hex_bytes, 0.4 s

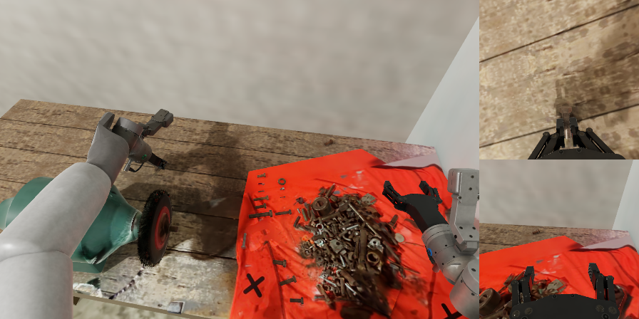R 370 543 403, 2 25 97, 100 -1 -2, 72. L -247 700 599, 6 89 46, 91 14 -38, 9. Camera 710, 0 75 66, 100 0 0

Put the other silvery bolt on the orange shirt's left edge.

8008008008008008000008778817317F57F47FFFFF
